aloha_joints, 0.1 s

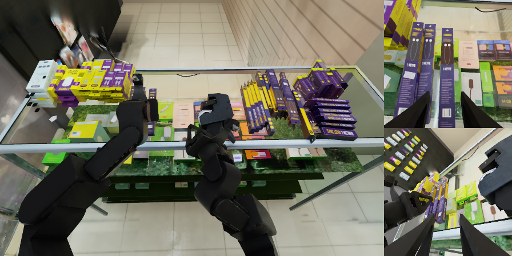R joints -64 3 34 -107 -32 -74 71, 660 -41 121, 90 35 -25, 8 -70 -71, 34. L joints 89 -16 -65 70 52 49 -81, 774 123 83, 70 3 -71, 6 -100 1, 41. Torso joints 100. Base. Camera 344 -25 567, 59 -1 -81, -1 -100 1
[1.556, -0.287, -1.139, 1.228, 0.909, 0.862, -1.416, 0.41, -1.112, 0.044, 0.589, -1.864, -0.551, -1.289, 1.237, 0.34, 0.100, 0.000, 0.000, 0.000]

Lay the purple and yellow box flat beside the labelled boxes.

[1.559, -0.288, -1.142, 1.228, 0.908, 0.863, -1.416, 0.41, -1.112, 0.044, 0.589, -1.864, -0.551, -1.289, 1.237, 0.35, 0.100, 0.000, 0.000, 0.001]
